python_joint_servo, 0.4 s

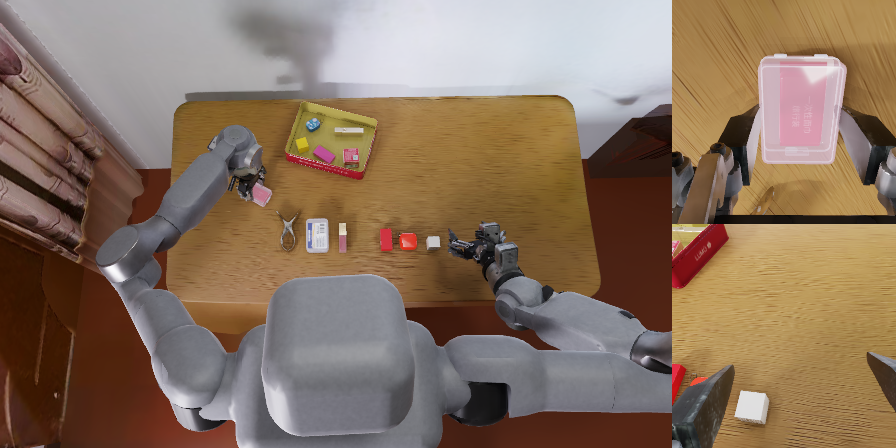R joints -34 -8 -52 128 77 12 24, 376 -333 153, 75 15 -65, 20 -98 0, 87. L joints 6 -57 40 -69 -151 -1 -79, 534 219 23, 0 0 -100, 86 -50 0, 49. Camera -11 1 1405, 31 0 -95, -2 -100 0
right.servo_j([-0.591, -0.147, -0.902, 2.231, 1.352, 0.201, 0.419])
right.gripper.move(0.087)
left.servo_j([0.097, -1.000, 0.700, -1.209, -2.634, -0.016, -1.384])
left.gripper.move(0.049)

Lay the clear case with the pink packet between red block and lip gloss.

right.gripper.move(0.088)
left.servo_j([0.060, -0.992, 0.704, -1.346, -2.643, 0.007, -1.477])
left.gripper.move(0.029)
